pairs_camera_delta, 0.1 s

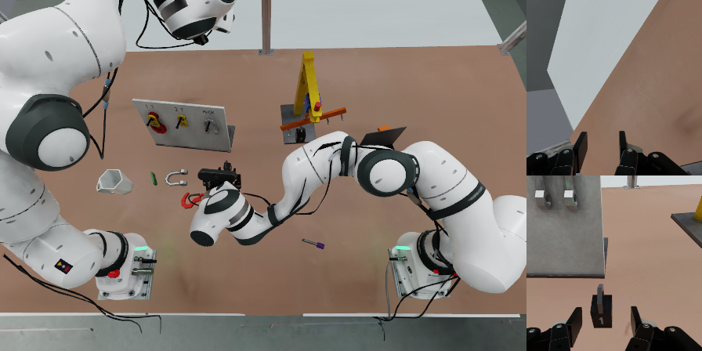R -142 -18 945, 9 -55 83, 100 9 -5, 57. L -263 -496 821, -50 -22 84, 50 72 48, 38. Camera 935, -1 -36 -93

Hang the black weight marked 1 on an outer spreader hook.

R: position x=-9 y=+13 z=+2 rotation rx=-1.9 ry=-0.3 rz=+0.6 | L: position x=+0 y=+0 z=+0 grip=-1
